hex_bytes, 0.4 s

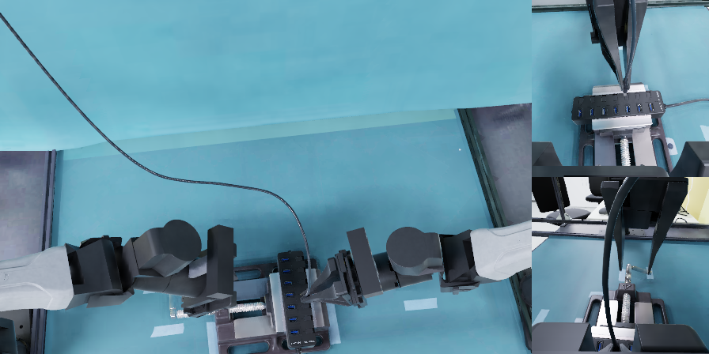R 69 861 183, -94 29 -18, -18 1 98, 6. L -57 841 187, 77 63 1, 2 -1 -100, 41. Camera 963, 0 91 42, 100 0 0

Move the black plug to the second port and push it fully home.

7AD7568607DB7FD7E3FFF7879238138358147D8743
